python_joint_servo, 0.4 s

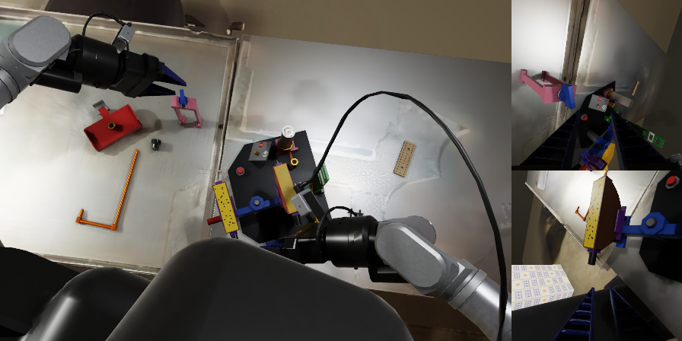R joints -42 -57 66 -109 74 -44 79, 189 -7 168, -22 77 -60, 58 -39 -72, 22. L joints -38 69 -48 -63 -45 -53 -93, 446 304 182, 37 -61 -70, 38 -59 71, 43. Camera 140 -1 973, 23 9 -97, 35 -94 0
right.servo_j([-0.725, -0.996, 1.159, -1.910, 1.299, -0.768, 1.376])
right.gripper.move(0.022)
left.servo_j([-0.657, 1.211, -0.830, -1.103, -0.788, -0.916, -1.615])
left.gripper.move(0.043)

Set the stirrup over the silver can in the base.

left.servo_j([-0.152, 1.086, -0.443, -1.294, -0.433, -0.628, -1.234])
left.gripper.move(0.044)
